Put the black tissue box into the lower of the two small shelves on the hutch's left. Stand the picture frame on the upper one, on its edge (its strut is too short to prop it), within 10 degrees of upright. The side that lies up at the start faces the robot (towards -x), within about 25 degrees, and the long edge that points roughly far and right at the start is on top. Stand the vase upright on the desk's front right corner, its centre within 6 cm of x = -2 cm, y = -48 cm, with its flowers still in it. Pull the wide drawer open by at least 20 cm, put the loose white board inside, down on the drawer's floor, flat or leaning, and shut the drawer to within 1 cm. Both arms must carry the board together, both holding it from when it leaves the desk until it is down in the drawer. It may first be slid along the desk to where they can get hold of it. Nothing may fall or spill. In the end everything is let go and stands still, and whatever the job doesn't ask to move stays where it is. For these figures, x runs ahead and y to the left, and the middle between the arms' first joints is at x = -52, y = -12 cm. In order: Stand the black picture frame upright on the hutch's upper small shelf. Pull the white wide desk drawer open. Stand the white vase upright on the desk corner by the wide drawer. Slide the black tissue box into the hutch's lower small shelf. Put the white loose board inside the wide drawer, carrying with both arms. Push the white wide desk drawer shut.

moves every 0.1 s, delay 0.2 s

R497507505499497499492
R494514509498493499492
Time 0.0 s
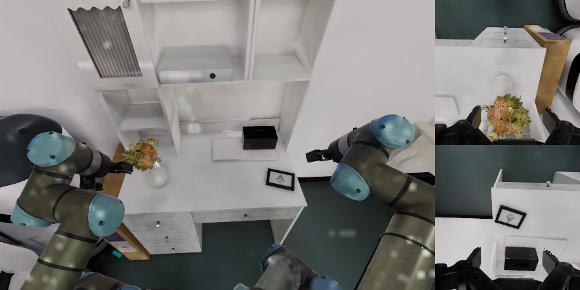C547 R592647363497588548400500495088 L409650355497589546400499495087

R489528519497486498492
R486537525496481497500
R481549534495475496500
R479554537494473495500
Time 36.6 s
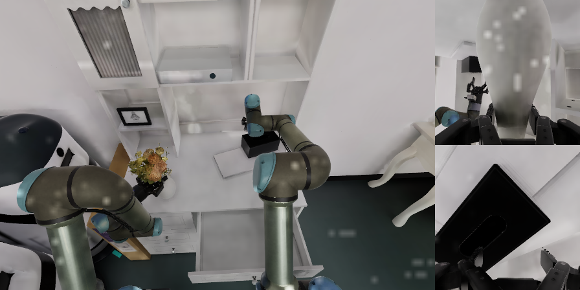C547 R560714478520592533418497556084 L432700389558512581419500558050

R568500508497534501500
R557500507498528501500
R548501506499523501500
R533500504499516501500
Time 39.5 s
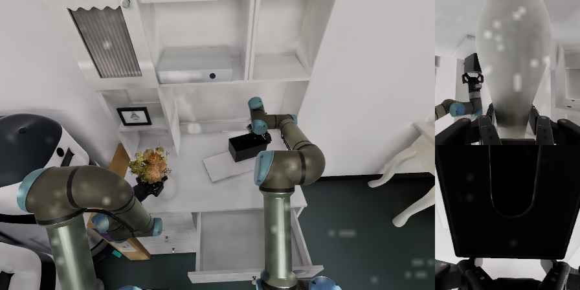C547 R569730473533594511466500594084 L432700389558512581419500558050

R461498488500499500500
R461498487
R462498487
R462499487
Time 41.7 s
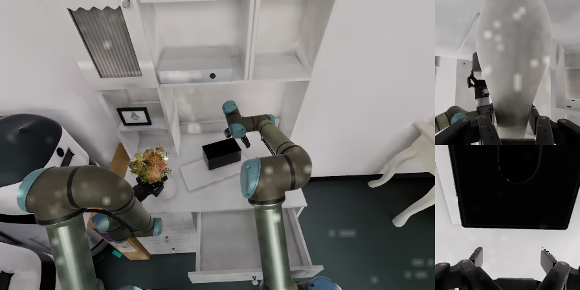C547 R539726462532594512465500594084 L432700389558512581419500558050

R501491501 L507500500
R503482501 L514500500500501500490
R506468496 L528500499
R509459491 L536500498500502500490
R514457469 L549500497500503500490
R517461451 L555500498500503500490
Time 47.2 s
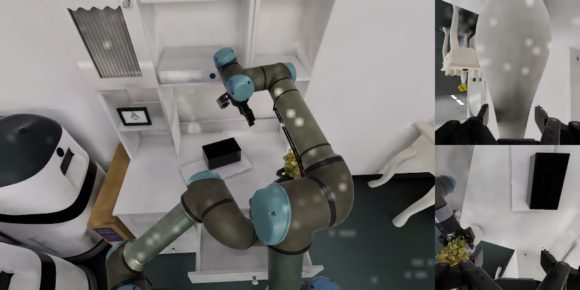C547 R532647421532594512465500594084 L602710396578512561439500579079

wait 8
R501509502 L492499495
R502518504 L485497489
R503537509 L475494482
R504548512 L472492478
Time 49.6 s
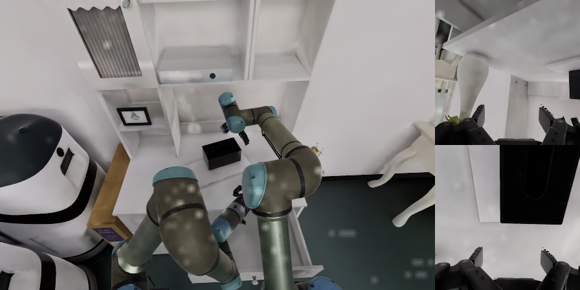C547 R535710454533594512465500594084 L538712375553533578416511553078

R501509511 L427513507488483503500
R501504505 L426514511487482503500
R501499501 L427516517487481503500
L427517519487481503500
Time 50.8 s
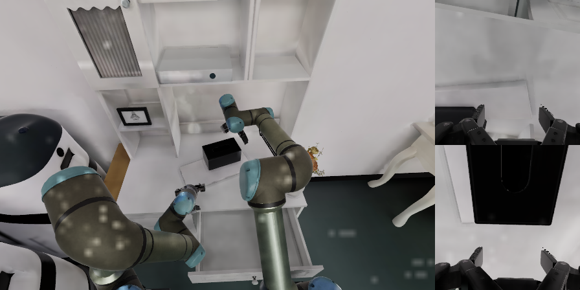C547 R536716460532594512465500594084 L457733392490575565403507477078

L460512515492489502500
L471509511495492501500
L487504505498497501500
L494501502
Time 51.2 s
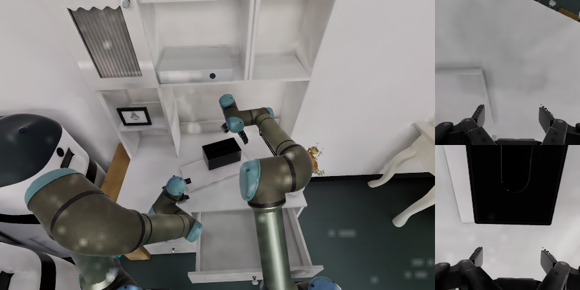C547 R536716460532594512465500594084 L440737398478582553408501462078

hold
hold
hold
hold
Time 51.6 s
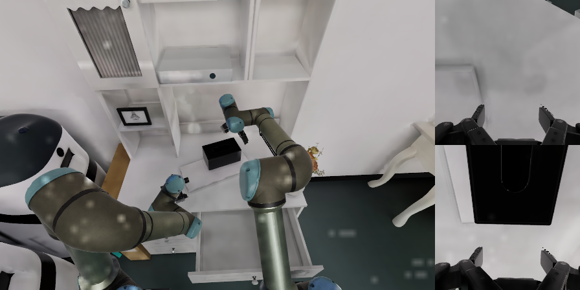C547 R536715460532594512465500594084 L438738398477582553408500461078

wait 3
R500509500 L501508500
R499519501 L501515500
R499528500 L501522499
R499532500 L501521499
R500531499 L501519499
R500530499 L500517500
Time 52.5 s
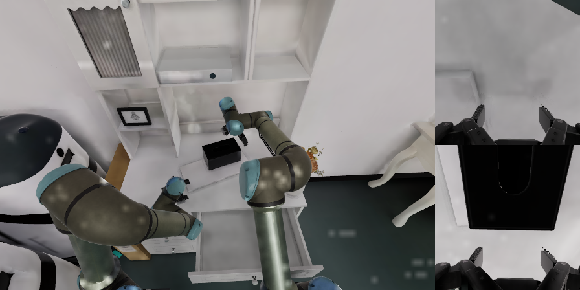C547 R535724461532594512465500594084 L439744398477582553408500460078

R496520497 L500510499
R492513496 L499505499
R484506494499500501500
R480505492499500502500
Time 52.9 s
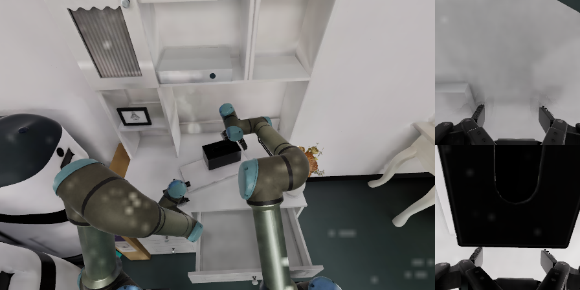C547 R534729461532594512465500594084 L439748398477582553408500460078

R469504488498500504500
R461503485498500505500
R455502484497500506500
R457501485498500506500
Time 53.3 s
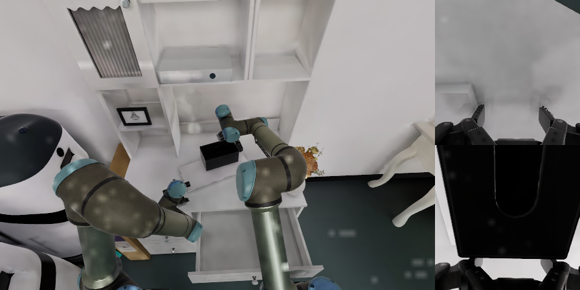C547 R525730457528595511465500594084 L438748398477582553408500460078

R456501485498499506500
R456503483498499506500
R456501484497499506500
R456501484497500506500
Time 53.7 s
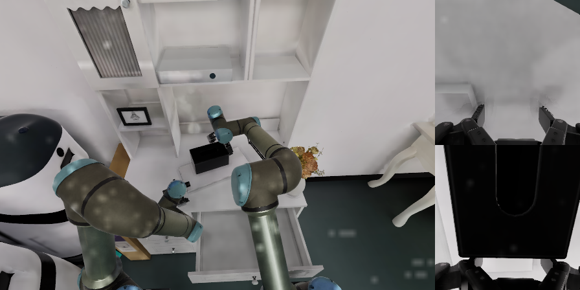C547 R507730450520598508465500593084 L438748398477582553408500460078

R456502485497500505500
R456504483497500505500
R457503484498499506500
R456503483498499506500
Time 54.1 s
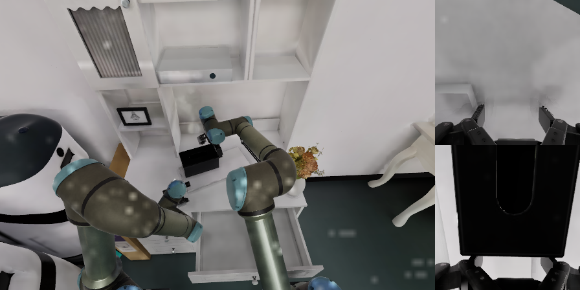C547 R491730444513599505464500593084 L438748398477582553408500460078

R458504485498499505500
R460504485497500504500
R464505486498500504500
R465505486498500504500
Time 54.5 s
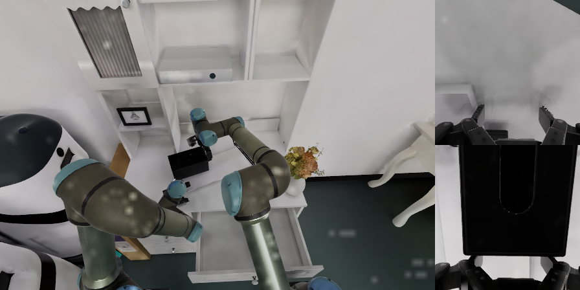C547 R478730440507600503464500593084 L438748398477582553408500460078

R466505487498500503500
R467505487498500503500
R467505487498500503500
R467505487499500503500
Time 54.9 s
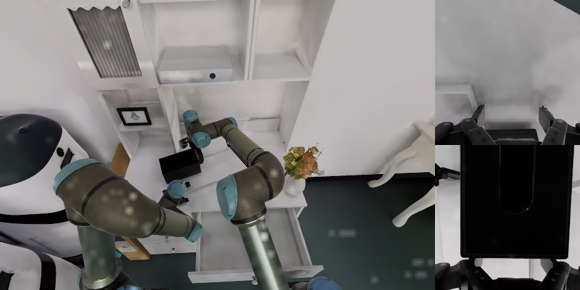C547 R466730435502600501464500593084 L438748398477582553408500461078

R467505487498500503500
R467505486498500503500
R467505487498500503500
R466506487499500503500
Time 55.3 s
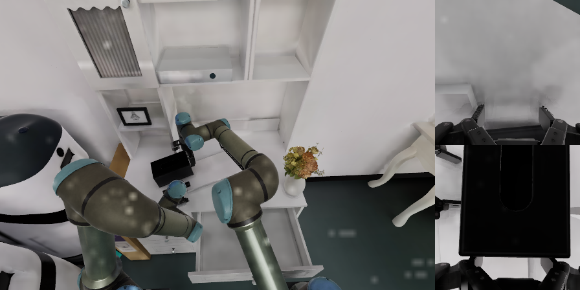C547 R454731430498600500464500593084 L438748398477582553408500461078

R467505487498500503500
R467505487498499503500
R467505487498500503500
R467506486
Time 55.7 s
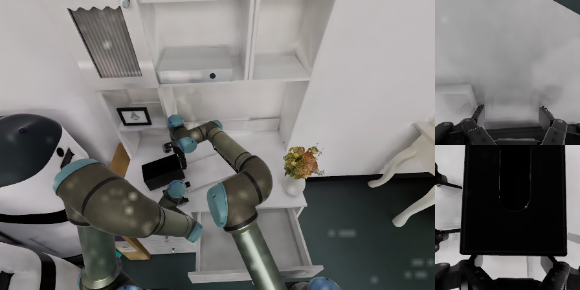C547 R443731426494600498464500593084 L438748398477582553408500461078

R471505488499500502500
R475504489499499502500
R489495494 L499493495
R499486498 L497487490
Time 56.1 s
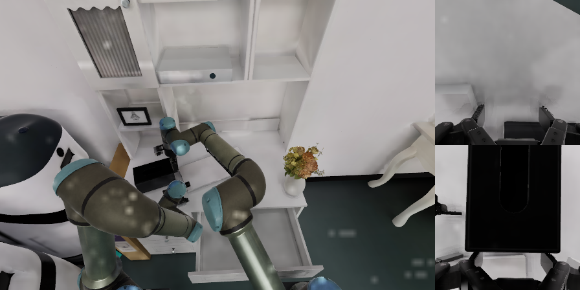C547 R432732422491600497464499593084 L438748398477582553408500461078

R513477505500496499500 L489482487501500500500
R519472510502493499500 L482483487502500501500
R527482516505483497500 L467488489504501501500
R531494520507477497500 L458493491506502502500
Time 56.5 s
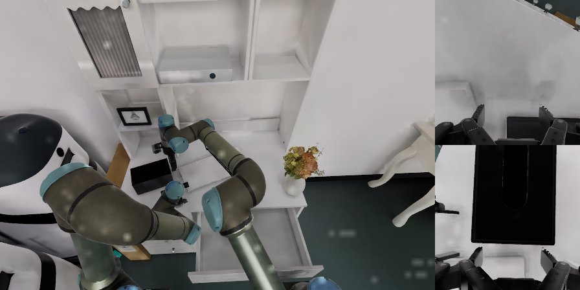C547 R436724423491600498457498590084 L434742393477581554408500461078

R538506525509469495500 L452498493507502502500
R541508528509467495500 L454499493506502503500
R542509529510464495500 L462499494505501502500
R541509529510464495500 L472499495503501501500
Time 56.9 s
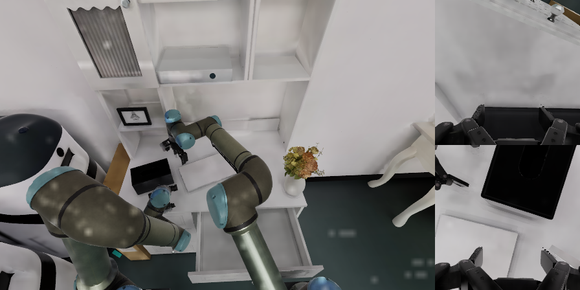C547 R447724432495600505430493571084 L419741390476576560407500463078

R541509528510465495500 L487500498
R541509528510466495500 L494500499
R541509528510466495500
R540509528510466495500
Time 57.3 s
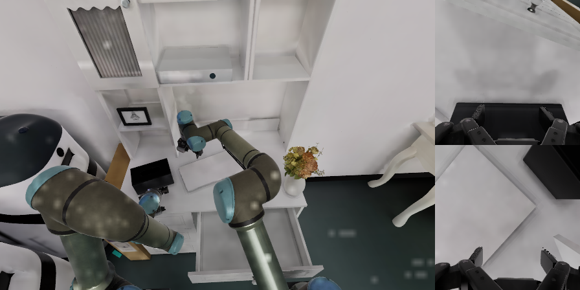C547 R462727443495599517406490532084 L413741389476575562407500464078

R539509528510466495500
R538508527509467496500
R534507523508471496500
R530507520507475496500
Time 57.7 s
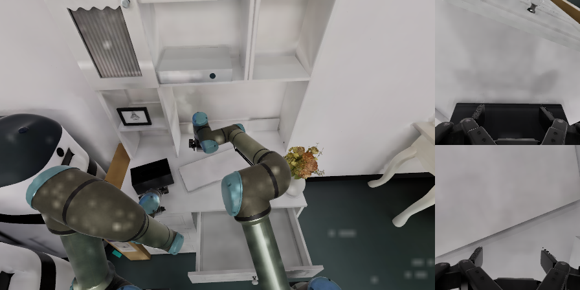C547 R476730454491596527401494487084 L412741389476575562407500464078

R520506513505482497500
R515504510504487498500
R506503504501494500500
R503502501
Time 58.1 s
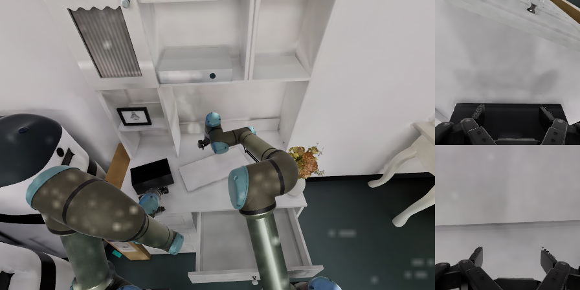C547 R484732461487594531408500462084 L412741389476575562407500464078

hold
hold
hold
hold
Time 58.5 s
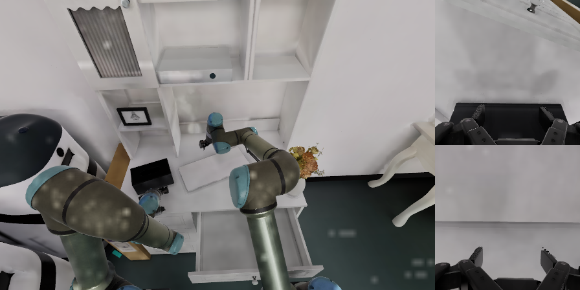C547 R485732461486594531408500460084 L412741389476575562407500464078

R500510500 L499500508
R499518500 L498500516
R498531501 L496501521500501500500
R498538501500499499500 L495501520
R498536501 L495501520500499501500
R499529500 L495501520500497501500
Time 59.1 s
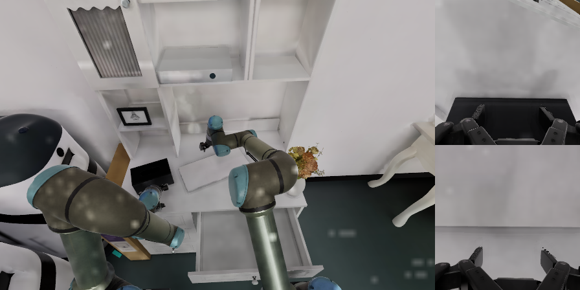C547 R484742462486594531409500460084 L411741396477574563407501464078

R500520497 L493501525500495500500
R501516495 L490501530500495500500
R503509490 L487501533500499500500
R506505486 L485502531499504500500
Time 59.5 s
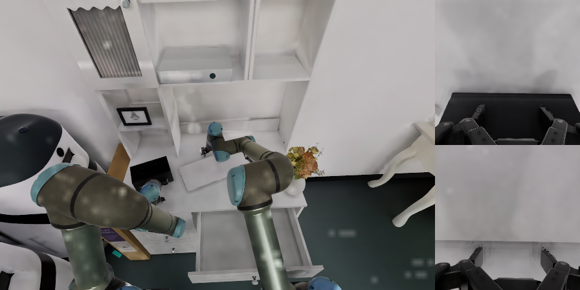C547 R485749461486594531409500459084 L408740406473574562408500460078

R511501477 L483502529499511500500
R515499472500501500500 L482501528500515500500
R518499468500503500500 L482501526500520500500
R519499469500505501500 L483501525500523500500
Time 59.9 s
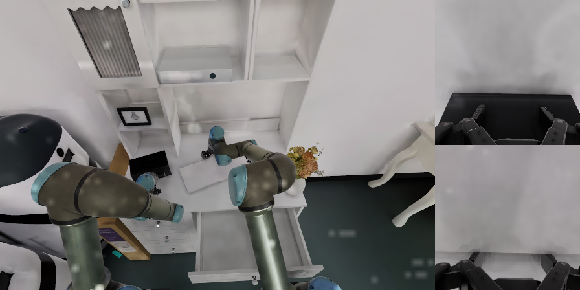C547 R488750454487594531409500459084 L402741415480574564405500470078

R521499469501507500500 L487501529500519500500
R522500469500508500500 L490501533500514500500
R521499468500509500500 L496501538500506500500
R520500468500509500500 L498502540
